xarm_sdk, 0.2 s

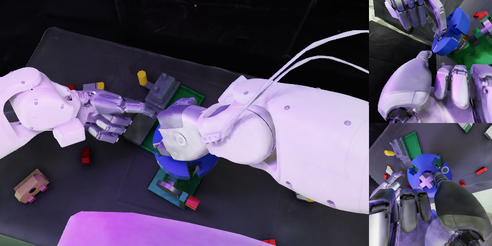R 401 49 225, 46 7 -88, 20 -98 2, 41, tips -48 -68 201, -45 -119 202, -21 -75 99, -2 -79 92, 15 -87 82. L 434 137 202, -6 -99 -10, 26 8 -96, 45, tips -50 71 199, -49 127 201, -20 75 102, 0 77 96, 19 83 84. Camera 187 3 796, 38 9 -92, 24 -97 0
right.set_servo_cartesian([400.8, 48.7, 225.5, 178.5, -27.8, 12.0])
right.set_gripper_position(371)
right.move_thumb(-47.5, -68.3, 201.0)
right.move_index(-45.1, -119.2, 201.7)
right.move_middle(-21.0, -75.3, 98.9)
right.move_ring(-2.2, -78.8, 92.5)
right.move_little(14.8, -87.0, 81.6)
left.set_servo_cartesian([433.6, 136.9, 201.8, -95.8, 14.7, 175.3])
left.set_gripper_position(396)
left.move_thumb(-50.2, 71.1, 199.3)
left.move_index(-49.5, 126.8, 200.6)
left.move_middle(-19.7, 74.7, 102.0)
left.move_ring(0.4, 76.6, 95.6)
left.move_little(18.7, 83.1, 84.4)

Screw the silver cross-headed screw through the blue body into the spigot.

right.set_servo_cartesian([401.0, 48.6, 225.6, 178.5, -27.9, 12.0])
right.set_gripper_position(0)
right.move_thumb(-47.5, -68.2, 201.0)
right.move_index(-45.1, -119.1, 201.7)
right.move_little(14.7, -87.1, 81.6)
left.set_servo_cartesian([433.6, 138.2, 199.8, -94.4, 11.3, 175.6])
left.set_gripper_position(401)
left.move_middle(-19.8, 74.8, 101.9)
left.move_ring(0.3, 76.7, 95.5)
